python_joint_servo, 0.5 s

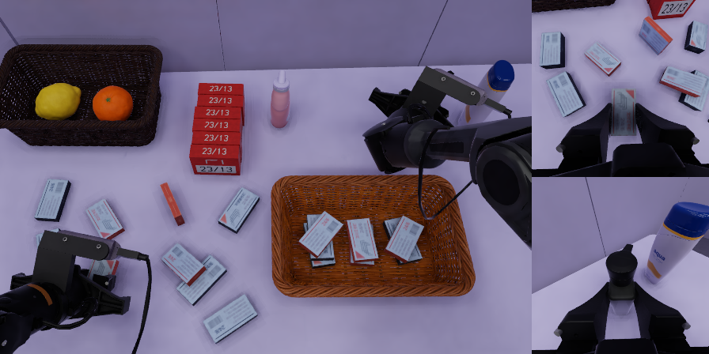R joints 18 126 -66 77 -47 -39, 499 -306 81, 72 -48 -50, -57 -82 -3, 33. L joints -19 91 -5 -1 -23 -6, 203 238 38, 47 -12 -87, -22 -97 1, 35. Camera 32 -19 685, 47 -1 -88, -1 -100 0
right.servo_j([0.313, 2.201, -1.152, 1.335, -0.813, -0.682])
right.gripper.move(0.033)
left.servo_j([-0.327, 1.583, -0.080, -0.020, -0.403, -0.110])
left.gripper.move(0.035)

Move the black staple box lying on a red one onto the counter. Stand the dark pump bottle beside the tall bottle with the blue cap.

right.servo_j([0.316, 2.221, -1.157, 1.330, -0.857, -0.694])
right.gripper.move(0.023)
left.servo_j([-0.327, 1.582, -0.080, -0.020, -0.403, -0.110])
left.gripper.move(0.032)
